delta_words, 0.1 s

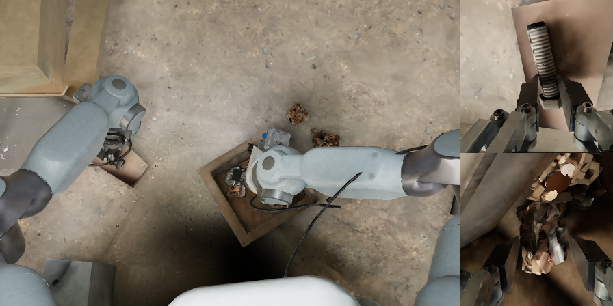R 22 1422 237, -25 96 7, 94 26 -23, 48. L -269 1413 294, -17 97 -18, 61 25 75, 18. Camera 1450, 0 98 21, 100 0 0

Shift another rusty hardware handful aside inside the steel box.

R right 1 up 6 near 2 close 44 L right 0 tipaway 0 close 18
